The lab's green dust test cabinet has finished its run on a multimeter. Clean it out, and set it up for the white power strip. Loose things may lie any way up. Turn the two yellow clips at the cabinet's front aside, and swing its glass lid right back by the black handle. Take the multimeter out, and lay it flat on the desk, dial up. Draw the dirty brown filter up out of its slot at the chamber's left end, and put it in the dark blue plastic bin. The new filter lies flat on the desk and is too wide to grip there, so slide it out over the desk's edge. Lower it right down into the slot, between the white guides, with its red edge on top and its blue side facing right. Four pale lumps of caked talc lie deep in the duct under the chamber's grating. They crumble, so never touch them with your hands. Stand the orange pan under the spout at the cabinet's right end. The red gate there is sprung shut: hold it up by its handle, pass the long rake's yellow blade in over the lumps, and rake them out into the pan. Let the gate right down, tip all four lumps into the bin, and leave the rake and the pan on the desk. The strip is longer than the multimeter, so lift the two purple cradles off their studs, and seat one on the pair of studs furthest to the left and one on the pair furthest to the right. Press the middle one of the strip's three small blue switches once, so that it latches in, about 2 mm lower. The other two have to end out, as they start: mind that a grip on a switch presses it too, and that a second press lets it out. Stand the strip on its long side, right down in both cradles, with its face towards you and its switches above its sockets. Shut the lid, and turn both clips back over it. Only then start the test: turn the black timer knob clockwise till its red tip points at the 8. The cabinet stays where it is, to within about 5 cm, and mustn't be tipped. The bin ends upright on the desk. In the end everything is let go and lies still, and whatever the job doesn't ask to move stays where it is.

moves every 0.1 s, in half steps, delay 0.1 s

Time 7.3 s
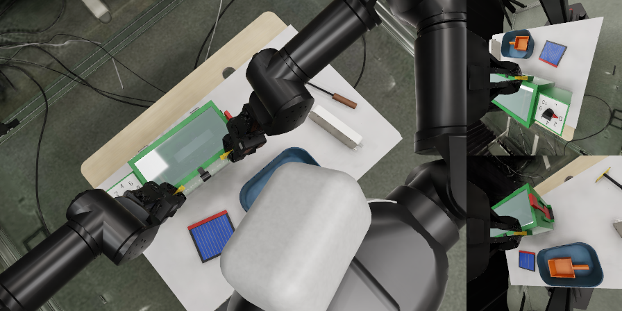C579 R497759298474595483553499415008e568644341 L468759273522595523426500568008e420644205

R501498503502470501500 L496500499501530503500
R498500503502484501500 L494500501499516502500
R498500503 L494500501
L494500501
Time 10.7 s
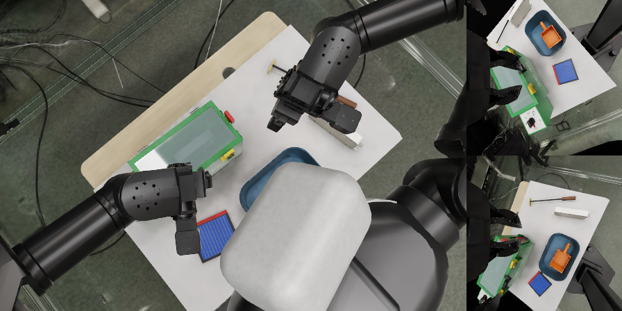C579 R530745321490599506447500415030e606643335 L478750280496599514403499474043e424651217

R567484544490578493500 L538494516493442495500
R568484542490578493500 L533494515493450495500
R559486538490568493500 L527494514496462495500
R551488532491558496500 L522494510499474497500e510530507
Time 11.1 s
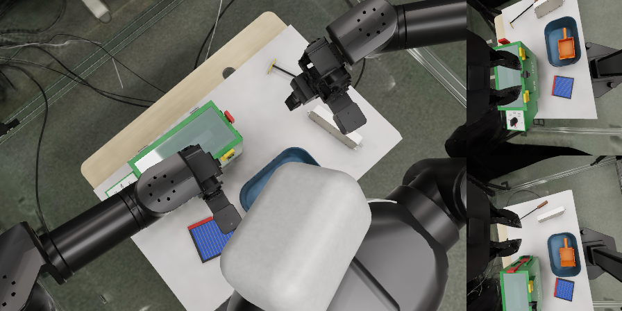C579 R542742329497600504413500450030e620646328 L482750282494600508418499443043e426657221

R537492528494544498500 L513514506501488498500
R527492521496534499500 L510536507
R511494512497518501500 L499544504
R501496506 L499544502
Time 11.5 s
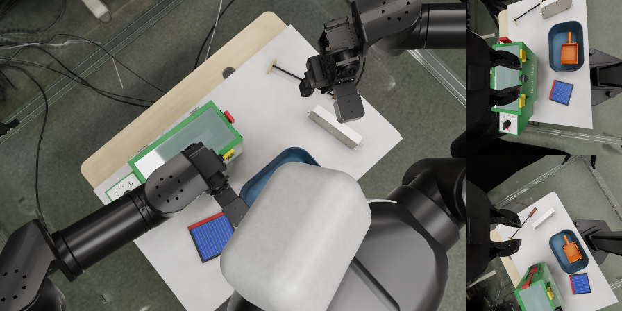C579 R550741334500600500403500477030e628648323 L484754284494600508423500436043e428662222

R497498501 L501526503498498499468
R496498499 L502508501498498499468
R497498501 L502498504500500500476
L502498501502500501489
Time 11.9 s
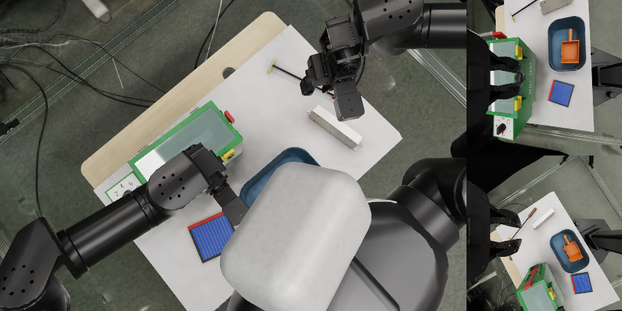C579 R550741334500600499402500478030e628648322 L484759284495600507423500436024e429665222

R497498501 L502498501502500501489
R497498501 L502498501500500500489
R497498501 L501496503
L501496503
